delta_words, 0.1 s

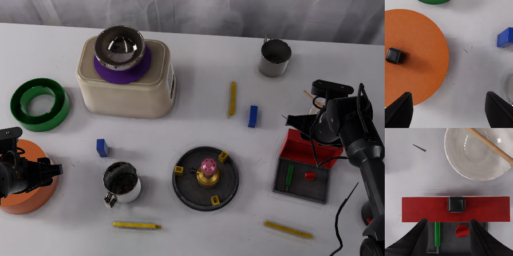R 282 831 383, 5 97 25, 96 2 -27, 39. L -337 794 280, -7 92 40, 99 0 17, 67. Camera 981, 0 90 44, 100 0 0

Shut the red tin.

R right 8 up 7 away 5 tipaway 1 ccw 1 tipright 2 close 1 L right 0 tipaway 0 open 1
